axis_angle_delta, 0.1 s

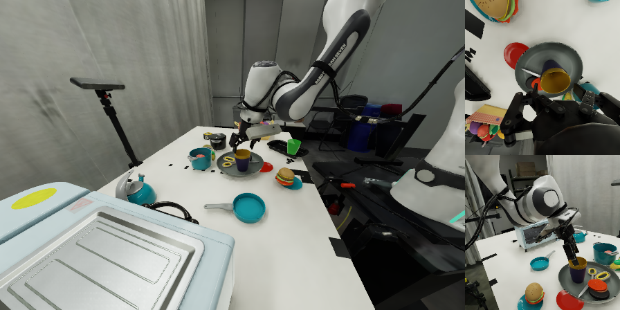R 570 -219 119, 16 -25 -95, 86 51 1, 88. Camera 579 334 399, 6 -87 -49, -100 -7 0

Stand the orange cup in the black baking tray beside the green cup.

position: 0.4 -0.2 -1.0; rotation: -0.83 -0.16 -0.53 0.7; gripper: 8.9
